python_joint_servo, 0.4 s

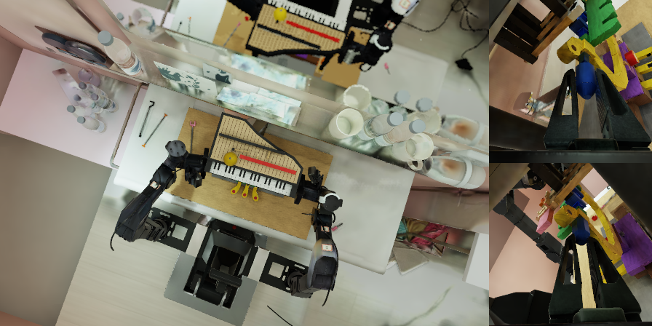R joints 13 113 -70 -51 80 51, 367 -72 240, -7 100 -1, 71 5 -70, 9. L joints -9 98 -64 -14 -66 67, 353 125 239, 22 -97 -12, -70 -7 -71, 15. Camera 329 46 1296, 6 2 -100, 36 -93 0
right.servo_j([0.222, 1.974, -1.216, -0.894, 1.400, 0.891])
right.gripper.move(0.009)
left.servo_j([-0.163, 1.711, -1.126, -0.248, -1.160, 1.163])
left.gripper.move(0.015)

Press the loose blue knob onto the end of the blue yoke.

right.servo_j([0.230, 1.976, -1.208, -0.919, 1.390, 0.906])
right.gripper.move(0.008)
left.servo_j([-0.152, 1.705, -1.089, -0.298, -1.182, 1.205])
left.gripper.move(0.000)
